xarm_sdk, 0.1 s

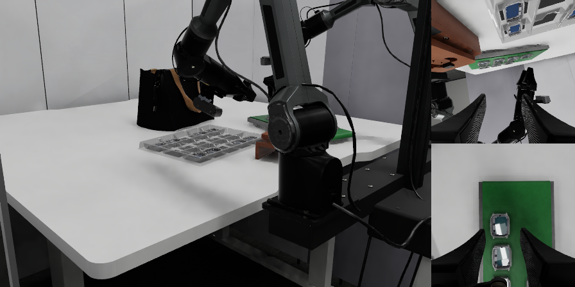R 455 -213 101, 39 -11 -91, -23 -97 2, 45. L 345 66 156, 8 -90 -44, 97 -3 23, 45. Camera -343 810 302, 70 -66 -27, -68 -73 0
right.set_servo_cartesian([455.0, -213.1, 101.2, 178.7, -23.9, -13.0])
right.set_gripper_position(381)
left.set_servo_cartesian([345.5, 66.1, 155.6, 151.9, 60.2, 63.5])
left.set_gripper_position(386)

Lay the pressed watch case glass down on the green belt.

right.set_servo_cartesian([455.4, -207.2, 111.2, 179.8, -24.4, -13.3])
right.set_gripper_position(377)
left.set_servo_cartesian([345.7, 66.3, 155.7, 151.8, 60.2, 63.4])
left.set_gripper_position(385)
